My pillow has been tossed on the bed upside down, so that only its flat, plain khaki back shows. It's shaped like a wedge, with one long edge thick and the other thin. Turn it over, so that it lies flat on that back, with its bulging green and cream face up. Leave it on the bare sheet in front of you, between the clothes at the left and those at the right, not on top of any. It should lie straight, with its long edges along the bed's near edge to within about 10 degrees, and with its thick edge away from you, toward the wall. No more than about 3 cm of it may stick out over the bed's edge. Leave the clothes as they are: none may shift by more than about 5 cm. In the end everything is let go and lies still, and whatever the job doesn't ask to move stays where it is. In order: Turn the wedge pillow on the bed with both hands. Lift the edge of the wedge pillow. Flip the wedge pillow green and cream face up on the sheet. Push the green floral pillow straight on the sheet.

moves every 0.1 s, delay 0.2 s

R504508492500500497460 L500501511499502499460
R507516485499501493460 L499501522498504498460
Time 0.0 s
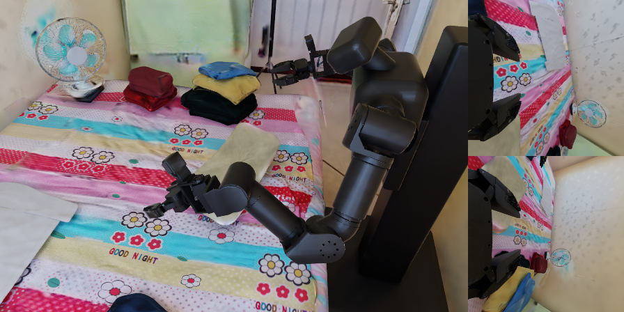C539 R531662581404527501500498600082e657679547 L436694437429555545553499585082e553678392

R509522478499501490460 L498502531496506497460
R510523474499501490460e517487503 L498502534496507497460
R509520477499501492460e519484505 L498501529497506497460
R511523479500501491461 L499502529496506497462
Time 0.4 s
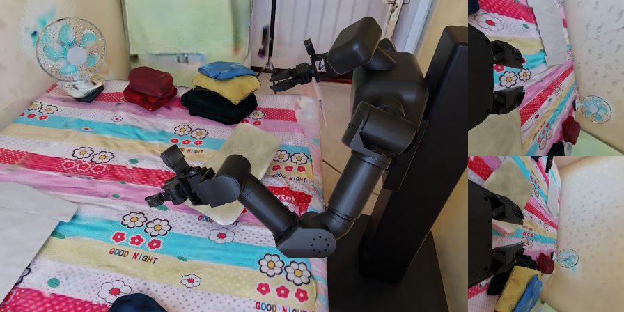C539 R534669575407536502502499600044e659677547 L435695446434559547558500582043e548676394

R510525476499501490472 L499503533496507497475
R511527473499501488487 L499504537496507497491
R508517485500500493500e513477522 L499503522498504498500
R507517485500500493500e507484516 L500503523498505498500
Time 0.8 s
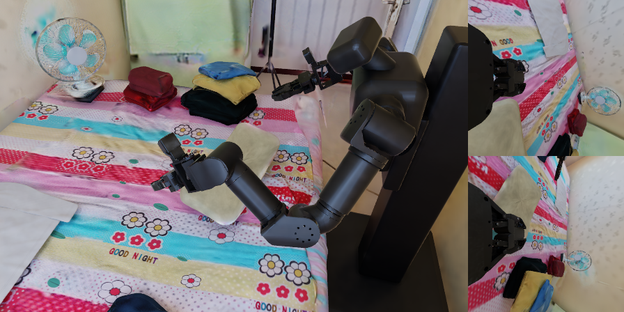C539 R538678566413548504505500600000e666670551 L435696459441564549565501576000e540672398

R510524479499501490500 L499506528496506497500
R511527475499500489500 L500505536496507497500
R505515485499500494500 L500503523498504498500
R504516485499500494500 L500505522498504498500e488489507
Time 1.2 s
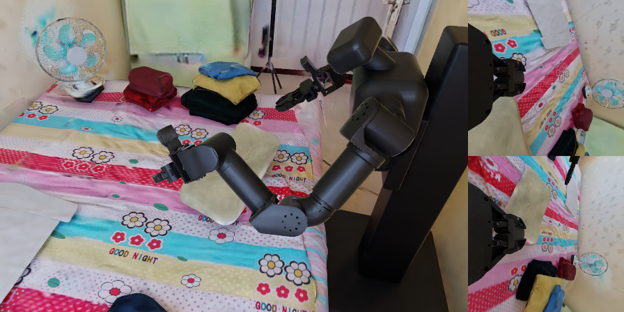C539 R542687558420559505506500600000e668665560 L434698469447568550570502571000e534669402

R507523482499502491500e489501516 L500509527496506497500e484485511
R508527474498501490500e486501519 L500509533496508497500
R505518484499500494500 L500504521498504498500
R504518483498499494500 L501506521497504498500
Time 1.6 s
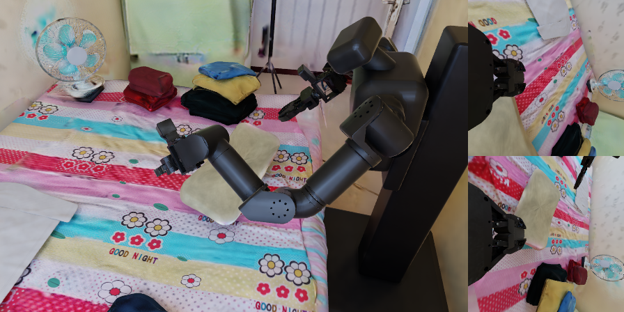C539 R545695552427568506508500600000e663667564 L434701479454572551576502565000e529664407

R506524482499501491500 L500512526496506497500
R507529476498501489500 L502513535496508497500
R504518483498500494500 L501507520498504499500
R503518484498500494500 L501509519498504498500
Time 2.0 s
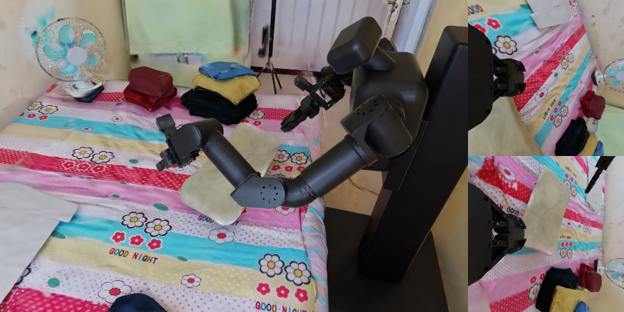C539 R547702546434575507509499600000e658668568 L435704488460576551580501560000e525660413

R504522485499501492500 L501515520497505497500
R504523483499500492500 L503515524497506498500
R503519486499500494500 L502512518497504498500
R502513490499500496500 L501508512498502499500
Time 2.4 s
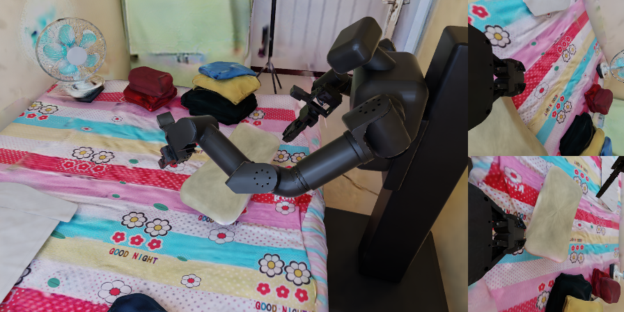C539 R550712539444582506511500599000e652673569 L435710498467579551584501554000e522656422

R501510493499501497500 L501506510498502499500
R501509494499501497500e492501505 L501508508498503499500e496491506
R501509494499500497500e492499508 L501507508499503499500e496491505
R501508496500500497500 L500505505
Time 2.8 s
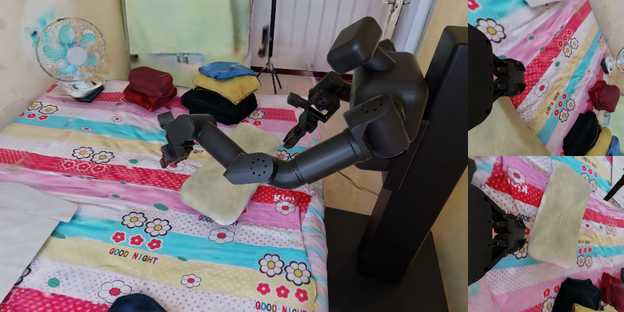C539 R551717535449586506512500599000e648675568 L436714502470581550586500551000e520653427

R500507496 L501505504499501499500
R500506497500500498500 L502504507
R500505497e494498507 L501504506499502500500
R500505497500501498500e494497508 L501504505
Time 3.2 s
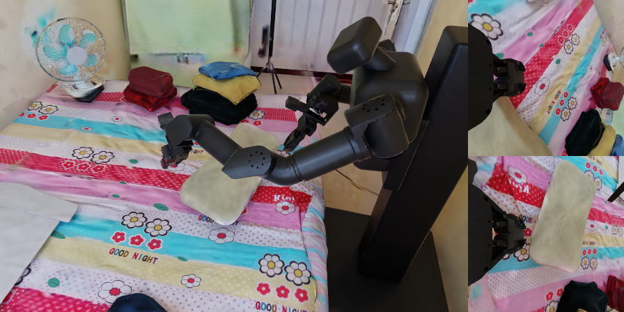C539 R551720534452587506512500599000e646675569 L436716504472582550587500549000e519651429

R500504497 L501503504
R500503498 L501501503
Le497495500
Le497494500
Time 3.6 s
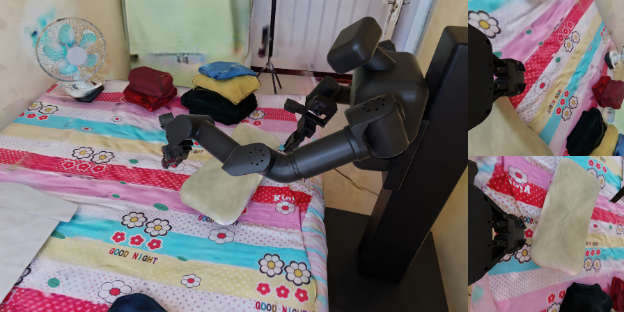C539 R551722533453588506513500599000e644675571 L436718506473583549588500547000e519650431

L498500498
L498500498
hold
hold
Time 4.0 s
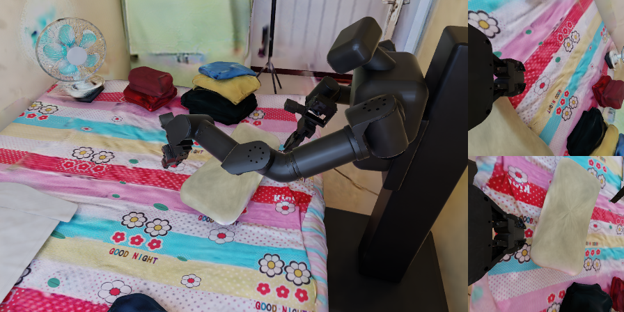C539 R551722533453588506513500599000e644675571 L436718506473583549588501547000e519649431

hold
hold
hold
hold
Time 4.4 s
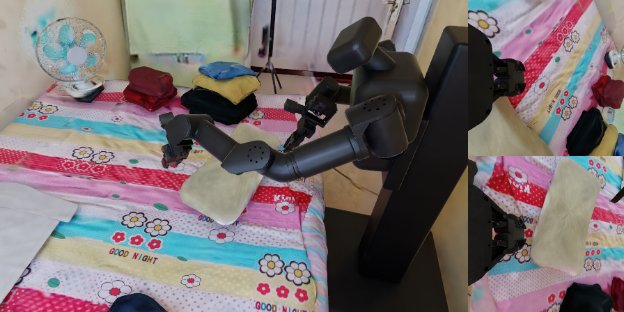C539 R551722533454588506513500599000e644675571 L436718506473583549588500547000e519649431

R501509499 L502510498
R501519498 L505519496
R498528500 L511530493
R493533503 L513532493
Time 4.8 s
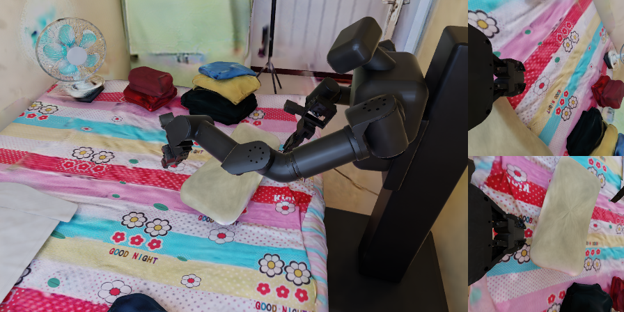C539 R551724533453588507513500599000e645675570 L436719506473582550588501547000e519650430

R496522504 L509521496
R490513506 L511513495
R481511511 L513509493
R479506518500498501500 L515510482
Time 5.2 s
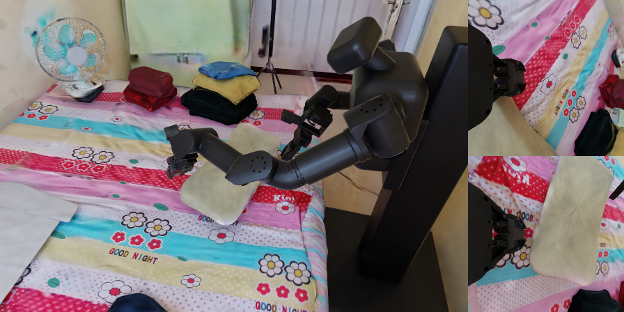C539 R549734533454588506513500599000e646676568 L440729504473583549588500547000e521655428

R481501520500497501500 L513506476e504507471
R479498526502497501500 L512502470499499499500e505506466
R477498527502496502500 L516504465
R483497520501497502500 L513505476
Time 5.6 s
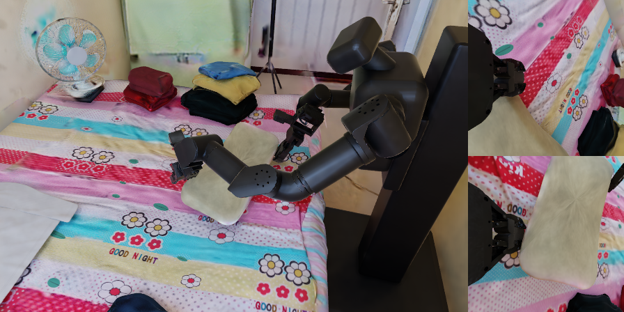C539 R542737539454588503509501600000e640676572 L444731497473582549588501548000e524659418

R483497519501497502500 L515505476
R479498519500496502500 L519502474500499499500
R478497520501497502500 L518504472
R478497518501497502500 L520504475
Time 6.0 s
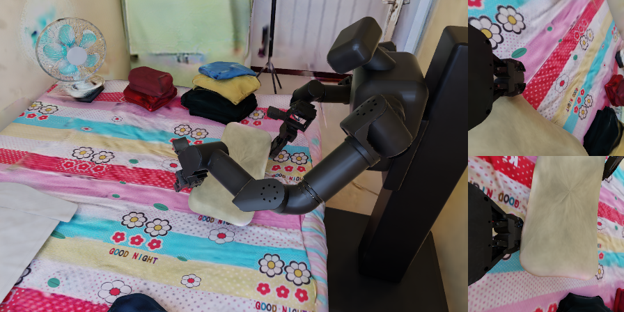C539 R535738546452588501503501600000e635674577 L450731486473583549588501548000e527662406

R477497517501496502500 L524502474
R480497515501496502500 L523504476499499499500
R479497513501496501500 L525504477
R477498512500496501500e481498506 L529502479
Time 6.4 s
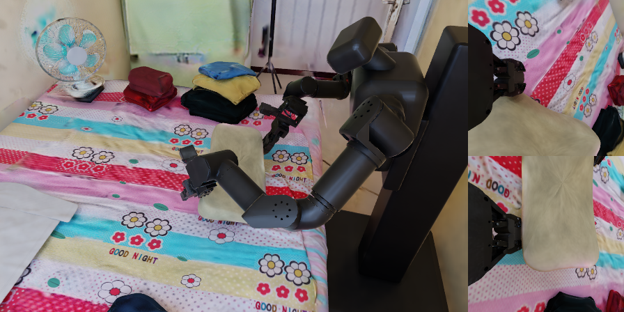C539 R527737552450587498498501600000e629672581 L457731476472583548587501549000e533664394

R477497511500497502500 L526503480499499499500
R477497510501497502500 L528504482
R474498508501495502500 L532502484
R477497507500496502500 L530504484500499498500
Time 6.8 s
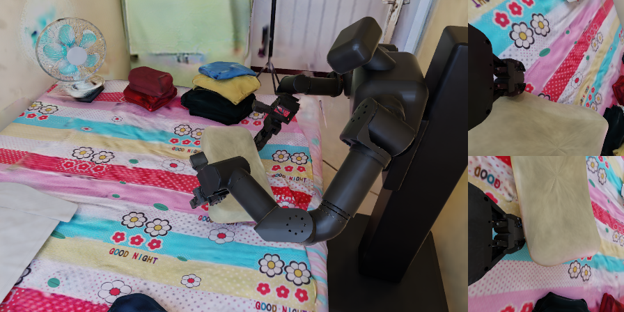C539 R519737556449586496492500600000e622671584 L467732467472584546586501550000e540665385

R476497506500496501500 L531504487
R473497505500496501500 L535503488
R474496504500496502500 L533503489
R474497501500496502500 L533503492499500498500
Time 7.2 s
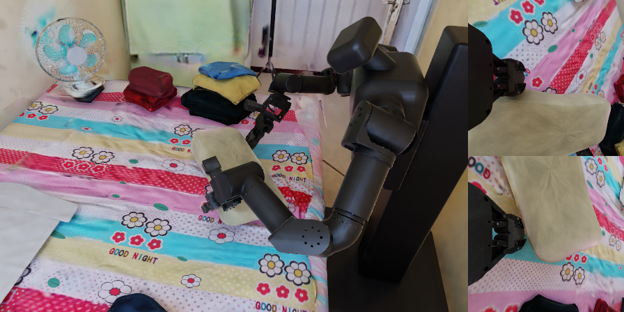C539 R510738559448585493486500599000e615670585 L478732462471584546586501552000e548665377

R472498500500495502500 L536502494e523505490
R474497500500496502500 L534502496500499499500e522505491
R473497498499496501500 L534503497
R469498495499495502500 L537503498
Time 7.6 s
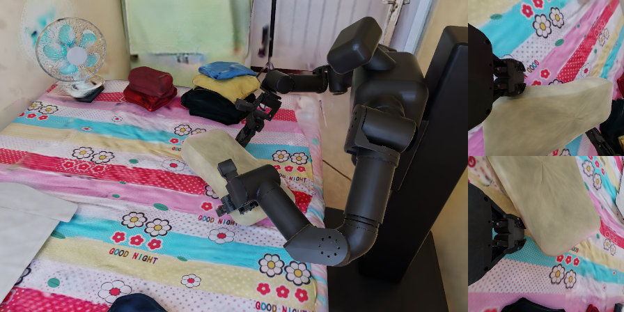C539 R500737560447584489480500598000e606668586 L490733459472585545585501552000e557666372

R471496495500496502500 L535503500499500498500
R472497492500496501500 L535503502
R467498490499495502500 L536501505
R470497490499495502500 L535502505500499499500
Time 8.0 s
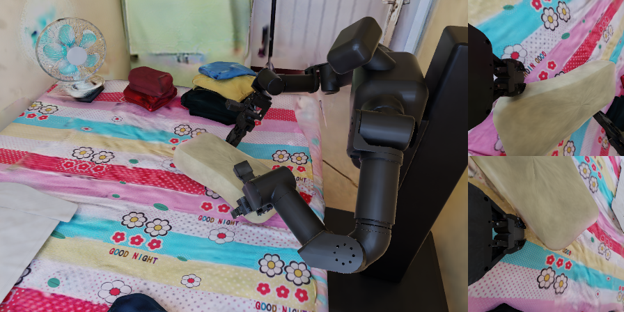C539 R489737558447583486474500597000e597667584 L503733458471585544585501553000e565667369

R472498488500495501500 L534502508
R469498485500495502500 L536501512e514505501
R472497484499495502500 L533501512e509502500
R474498482499495501500 L532502514500500498500
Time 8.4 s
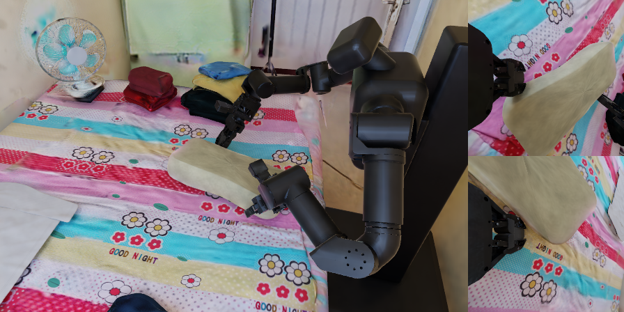C539 R477737554446582482467500594000e587666581 L515734460470585543583502555000e572670369

R472498480500495501500 L532501517
R475497480499495501500 L531500519e508510509
R477498479499495501500 L528501520501500498500e504509510
R476499477500495502500e479499480 L526501521
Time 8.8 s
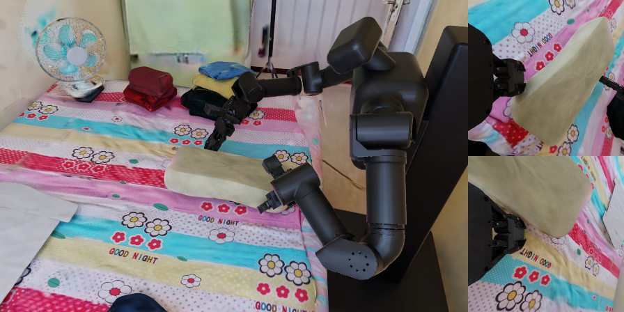C539 R466737546446581477460500592000e577664575 L526734465470586542583502556000e577674372

R479498476499496502500e481499480 L524500522501500498500
R484498478498497501500 L519499520
R487498484500497500500 L515500518e495507511
R489498484500497500500 L513500516500500499500e490503506
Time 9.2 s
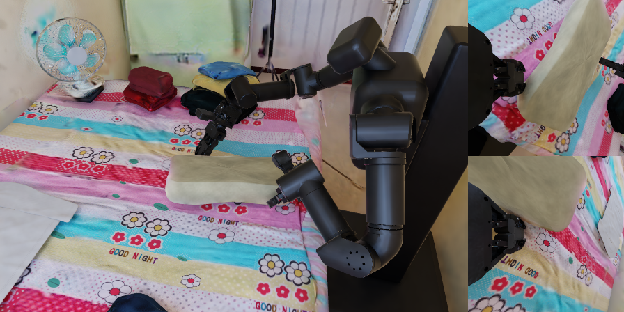C539 R458737537446580473455500589000e569663568 L535735472471586541582501557000e579678377

R490498485499497501500 L510501512
R494499492 L507500509
R496499493 L506500508
R496499493500499500500 L504500507e490498500
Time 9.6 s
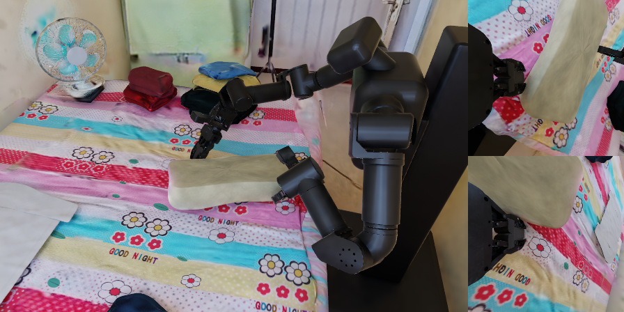C539 R454737532447579470451500587000e565662564 L539735478471587541582500557000e577680380

R495498492 L505500507e487497498
R496498493 L503500505
R496498493500498501500 L503500505
R496499493 L504500506
